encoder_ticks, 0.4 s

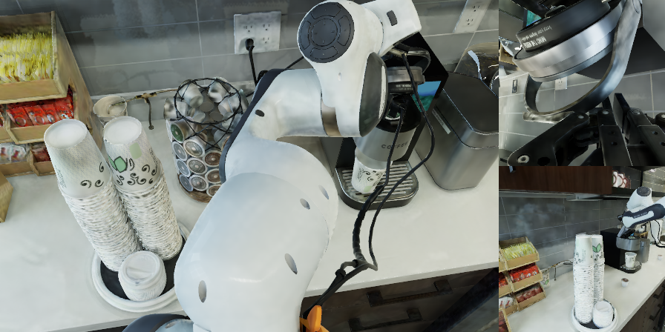R joints 22 24 -48 -86 -2 160 22, 790 -281 419, 69 -50 -52, 58 81 -1, 10. Camera 141 -7 865, 63 -3 -78, -4 -100 0
2297,2322,1497,1068,2025,3870,2298,10

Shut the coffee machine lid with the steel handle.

2166,2114,1673,814,2224,3961,1882,5
